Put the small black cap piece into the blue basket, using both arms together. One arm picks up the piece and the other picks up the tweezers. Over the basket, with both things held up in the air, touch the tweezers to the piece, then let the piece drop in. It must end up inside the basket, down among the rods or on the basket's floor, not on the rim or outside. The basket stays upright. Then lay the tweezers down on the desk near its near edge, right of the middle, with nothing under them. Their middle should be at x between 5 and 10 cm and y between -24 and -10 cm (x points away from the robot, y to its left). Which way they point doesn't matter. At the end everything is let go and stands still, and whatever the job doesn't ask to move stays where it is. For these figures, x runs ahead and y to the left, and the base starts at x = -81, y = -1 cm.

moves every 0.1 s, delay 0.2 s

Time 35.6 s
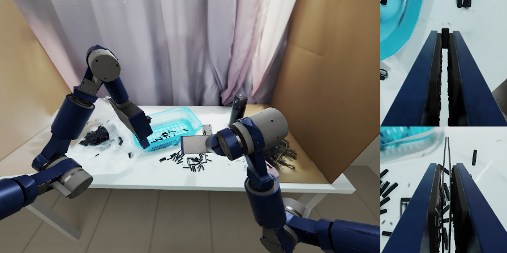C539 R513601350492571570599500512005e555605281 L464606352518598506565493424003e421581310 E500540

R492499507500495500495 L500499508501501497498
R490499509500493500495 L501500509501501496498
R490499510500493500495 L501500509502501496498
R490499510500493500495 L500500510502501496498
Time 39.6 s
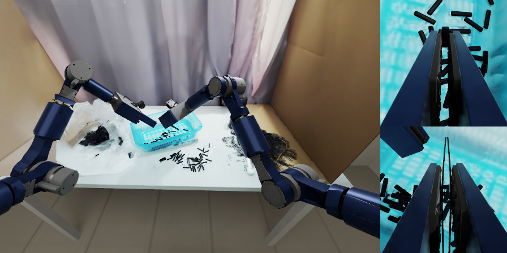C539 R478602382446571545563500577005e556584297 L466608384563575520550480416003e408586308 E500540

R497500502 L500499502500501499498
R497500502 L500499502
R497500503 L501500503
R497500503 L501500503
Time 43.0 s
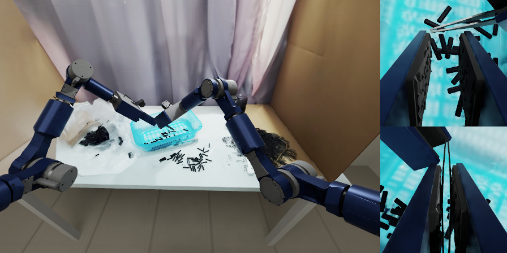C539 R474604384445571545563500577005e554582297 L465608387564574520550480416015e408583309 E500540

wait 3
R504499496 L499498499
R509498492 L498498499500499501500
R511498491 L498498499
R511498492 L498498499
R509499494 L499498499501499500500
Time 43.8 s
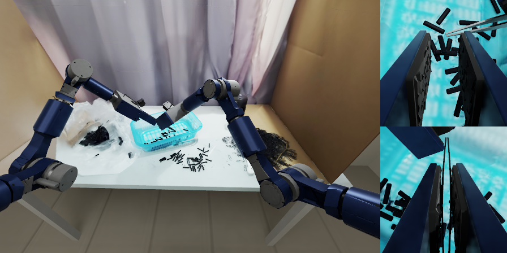C539 R477604380445571544563500578005e556585296 L465607387564574521550481416015e408584309 E500540

R509499493 L499498499
R510499491 L498498498500499501500
R511499491 L497497498
R511499491 L498497499
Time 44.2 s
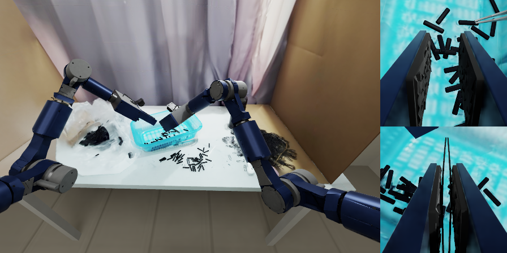C539 R481603377445571544563500578005e558589296 L465606386563575522551482416015e408584309 E500540

R511498492 L498498499500499501500
R511499491 L498498499
R511499491 L498498499501499501500
R509499493 L498498499
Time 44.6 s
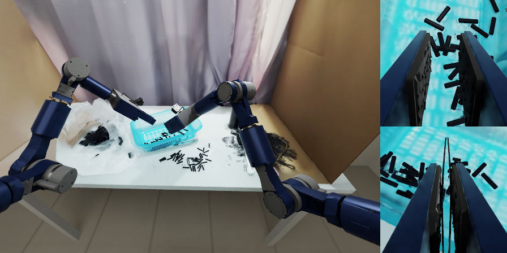C539 R485603374445571544563500578005e559592295 L464605386562575522552482417015e408585308 E500540

R509499494 L498498498500499500534
R510500492 L498498498500499500534
R511500491 L498498499500499501513
R511500491 L497498499
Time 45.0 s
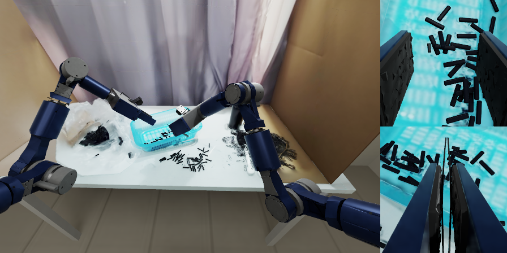C539 R489602370445571544563500578005e562596294 L463604385561575524554483417049e407585308 E500540

R511500491 L497497499
R511500491500501500495 L498497499500499501500
R511499491 L498497499
R509500493 L498498499
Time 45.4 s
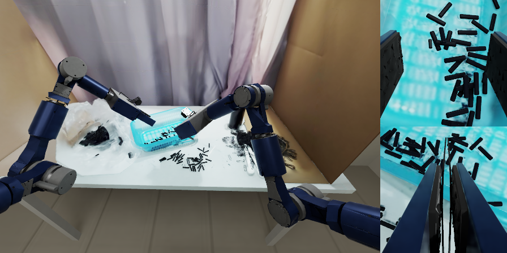C539 R494602367446571545564500577005e564599293 L462604384560576524555483418049e407585308 E500540

R509500493 L499498499500499500500
R510501492 L499498498501498501500
R511501492 L498498498
R512501491 L498498499
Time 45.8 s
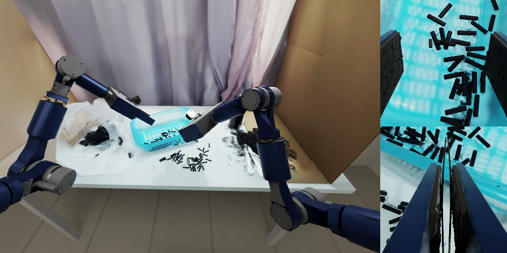C539 R497602364446571545564500577005e565602292 L462602384559576526556485419049e407585308 E500540

R512501491 L497498499
R511501491 L497498498500499501500
R511501491500501501495 L498497499
R509501494 L499498499
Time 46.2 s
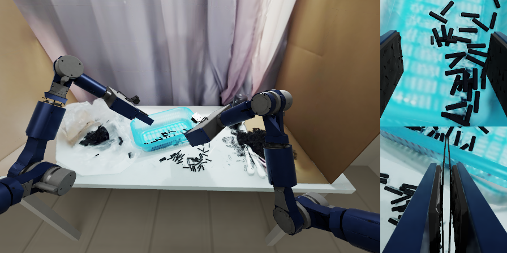C539 R502602360446571545564500577005e568605290 L461602383558577527557485419049e406586308 E500540

R509502494 L499498499500499500500
R510502492 L498498499
R511503491 L497498499500499501500
R511503491 L497497498
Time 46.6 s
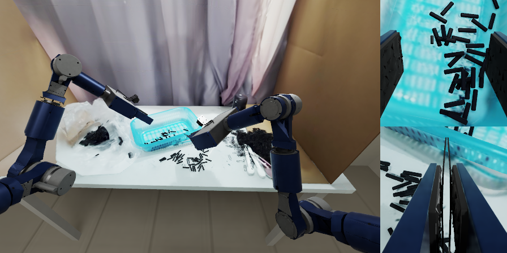C539 R507603356445570545564500577005e570608289 L460600383557577527558486420049e406586308 E500540

R511502491 L498497498500499501500
R511502492 L498498499
R511503492 L498498499501499501500
R509502493 L498498499
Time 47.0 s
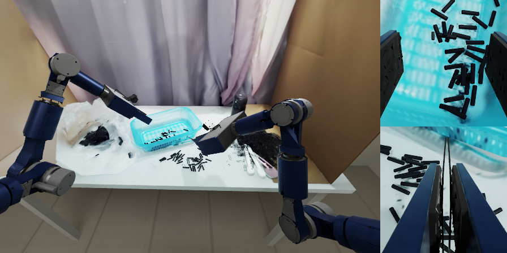C539 R511604353445570545564500577005e572610287 L459599382556578528559486420049e406586308 E500540

R509503493 L498498499
R510505492500501500495 L498498499500499501500
R511506492 L498497499
R510505492 L498497498
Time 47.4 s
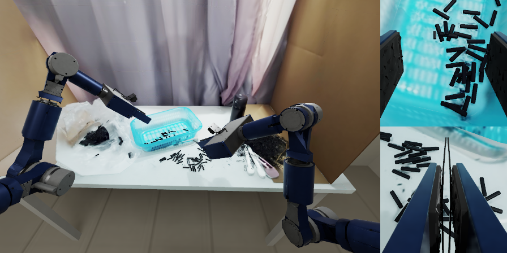C539 R515605350446570546565500576005e575613285 L459599382555578529560488421049e406586308 E500540

R510505492 L498497498500499500500
R511505491 L498498499500498501500
R511505491 L498498499
R508504494 L498498499
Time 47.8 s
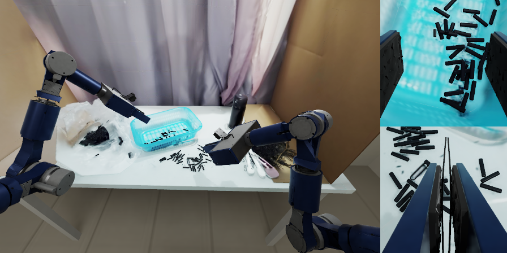C539 R519607346446570546565500576005e577616283 L458598381554579530561488422049e406586308 E500540

R507506495 L498498499
R508508493 L498498498500499501500
R509509493 L498497499
R509509493 L498497499501499501500
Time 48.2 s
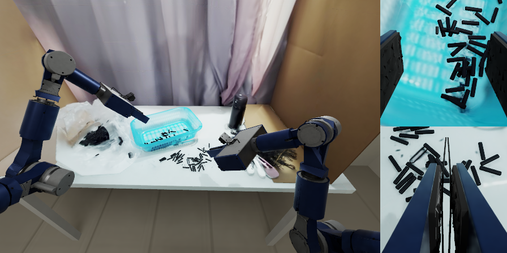C539 R523609344446570546565500576005e580618281 L457597381553579531562488422049e405586308 E500540

R509509493 L498497499
R509509493 L498497499
R509509493 L498498498500499501500
R507507495 L498498499
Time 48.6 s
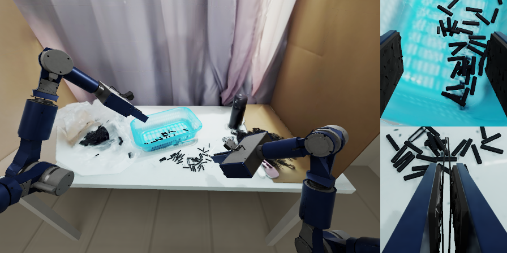C539 R526613341446570546565500576005e582622277 L456596380552579532563490423049e405586308 E500540

R504508496 L498498499
R503509497 L499498499500499500500
R504509497e510505494 L499499499
R504508498e510504495 L499499499
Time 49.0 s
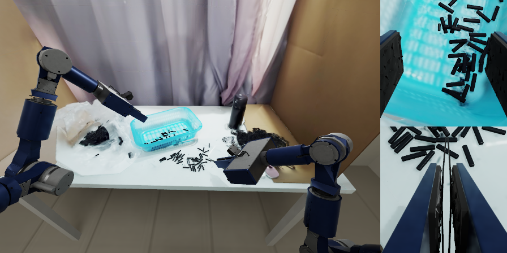C539 R528617339446571546565501576005e585624273 L456595380551580533564490424049e405586308 E500540

R503507498 L499498499500499501500
R502506498 L499498499
R502506499 L499499500
R502505499 L499499500
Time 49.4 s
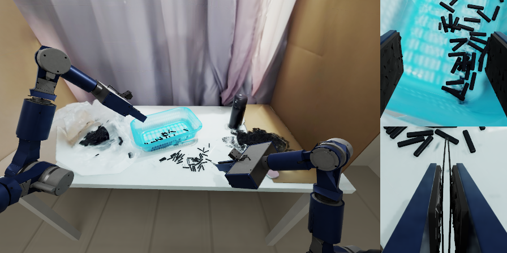C539 R530620338446571546565501576005e588626271 L455594379550580533565491424049e405585308 E500540

R502504498 L499499500
R502504499 L499499499
R501503499
R500503500
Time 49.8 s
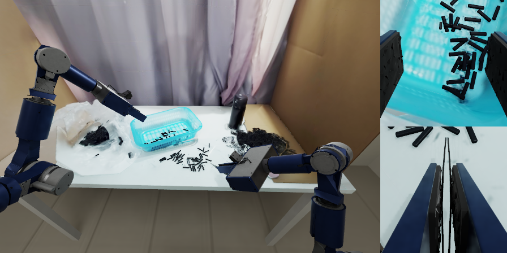C539 R531622337446571546565501576005e589628268 L455594379550580533565491424049e405585308 E500540

R500504500 L499499500500499500500
R501504500
R501504499
R500504500 L499499500
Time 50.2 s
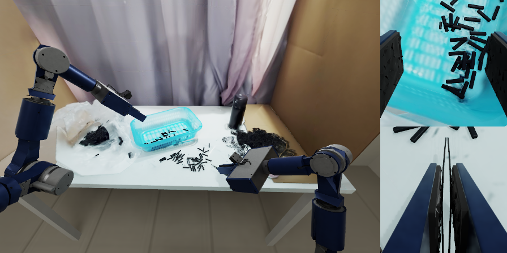C539 R531623337446570546565500576005e590628267 L455594379550580533565491425049e405585308 E500540

R500504500 L499499499
R501504500e507501499 L499499499501499501500
R501505500e507501499
R501504500 L499499499
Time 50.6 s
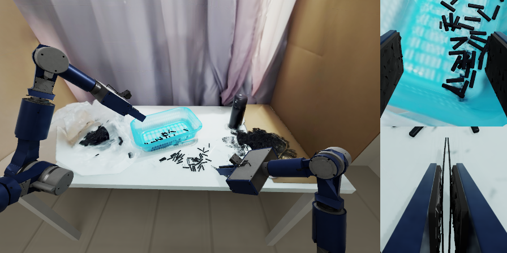C539 R531625337446570546565500576005e591629266 L455593379549580535566492425049e405585308 E500540

R500502499
hold
hold
hold
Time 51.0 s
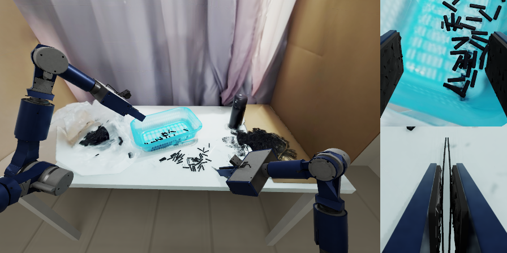C539 R531626337446570546565500576005e592629265 L454593379549580535566492425049e405585308 E500540

hold
R500500500500501500517
R500500500500501500517
R500500500499500500508
hold
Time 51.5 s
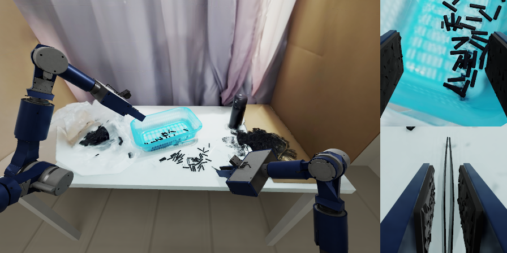C539 R531626337446570547565500576021e592629265 L454593379549580535566492425049e405585308 E500540

hold
hold
R500492500
R500485501
R500472501
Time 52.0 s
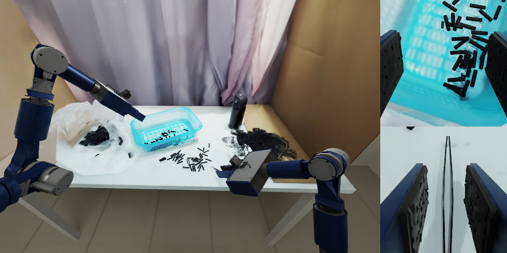C539 R531625337446571546565501576021e591628268 L454593379549580535566492425049e405585308 E500540

R500461500
R499462501
R499467501
R500482501
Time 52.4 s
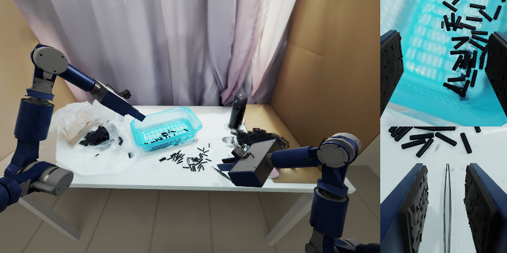C539 R531610337446571546566501576021e587622277 L454593379549580535566492425049e405585308 E500540

R500494500
hold
hold
hold
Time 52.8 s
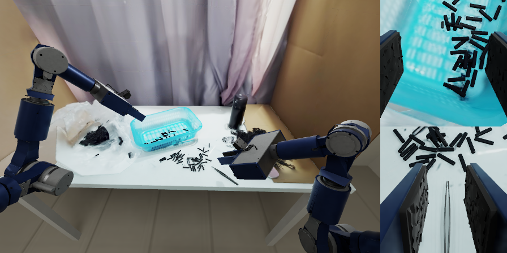C539 R531607337446571546565501576021e585619282 L454593379549580535566492425049e405585308 E500540

hold
hold
hold
hold
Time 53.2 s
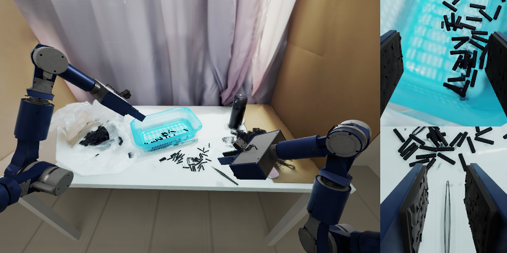C539 R531607337446571546565501576021e585619282 L454593379549580535566492425049e405585308 E500540

hold
hold
hold
hold
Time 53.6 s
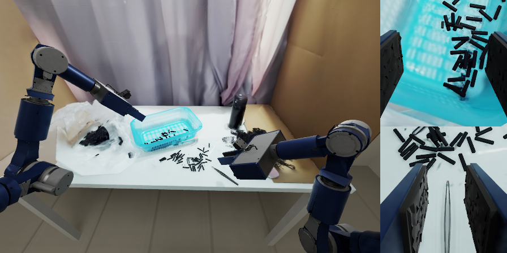C539 R531607337446571546565501576021e585619282 L454593379549580535566492425049e405585308 E500540

hold
hold
hold
hold
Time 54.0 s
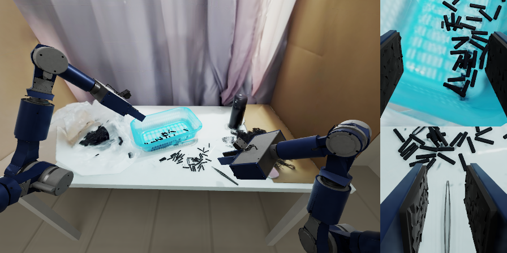C539 R531607337446571546565501576021e585619282 L454593379549580535566492425049e405585308 E500540

done
